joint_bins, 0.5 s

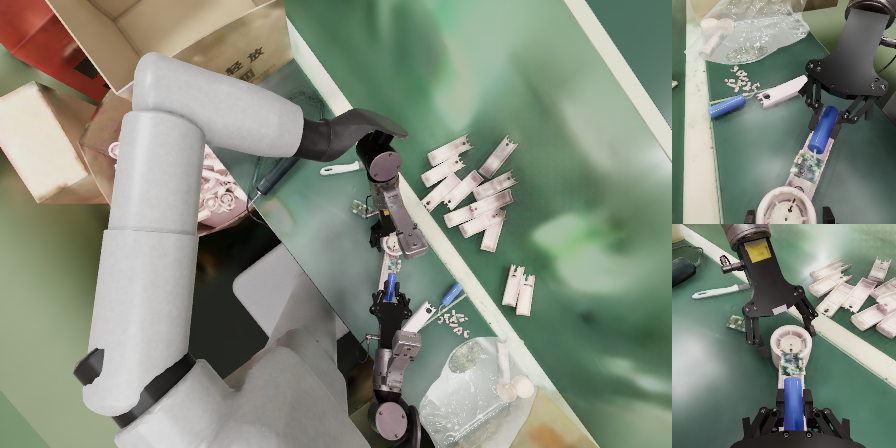R joints -30 31 -36 -132 6 31 -4, 257 6 86, 61 59 -53, 69 -72 0, 18. L joints -74 49 111 -88 -42 -8 -49, 328 83 49, -22 -70 -68, -96 29 1, 70. Camera 267 239 762, -3 -6 -100, 80 -60 1

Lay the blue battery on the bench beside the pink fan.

128 128 128 128 128 128 128 0 106 114 126 125 139 130 96 198
